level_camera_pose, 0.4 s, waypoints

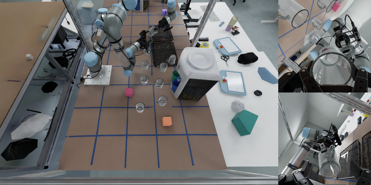R 87 746 1027, 64 0 77, 31 91 -26, 87. L 125 762 1122, -74 14 -66, 38 -73 -57, 74. Camera 1004, -2 88 48, 100 2 0
R522686507564500577531591474087 L531690531426514434538427443074

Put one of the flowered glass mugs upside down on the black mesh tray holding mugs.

R522686507564501577531591474088 L540686530436500423559436451034
